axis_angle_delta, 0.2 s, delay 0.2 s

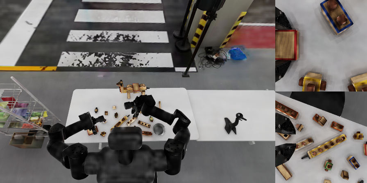R 424 -47 231, -7 26 -96, 96 30 0, 21. L 369 340 7, 0 1 -100, -92 -39 0, 63. Camera -94 -38 1429, 53 -4 -85, -4 -100 2

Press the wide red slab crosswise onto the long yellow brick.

right position: 0.0 0.0 0.0; rotation: -0.90 -0.44 -0.03 0.1; gripper: 2.1
left position: 2.6 -0.4 4.8; rotation: 0.05 -0.31 0.95 6.5; gripper: 4.8
